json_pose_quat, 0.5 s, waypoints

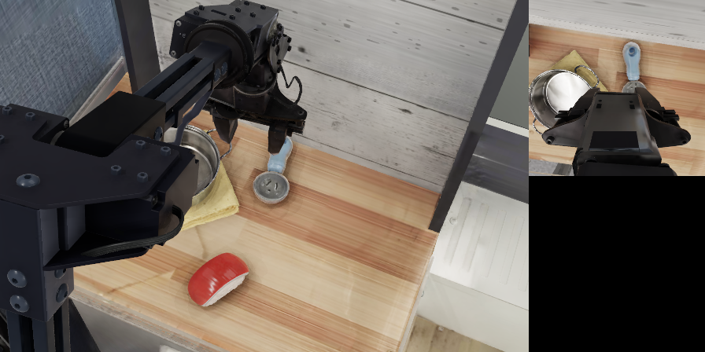R 381 37 81, 10 6 -99, 12 -99 -4, 41. Camera 5 -133 617, 52 22 -83, 39 -92 0
{"arm": {"position": [0.381, 0.037, 0.081], "rotation": [0.025, -0.997, -0.057, -0.049], "gripper": 0.041}}

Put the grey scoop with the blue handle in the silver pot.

{"arm": {"position": [0.399, 0.019, 0.052], "rotation": [0.007, -0.993, -0.104, -0.051], "gripper": 0.042}}
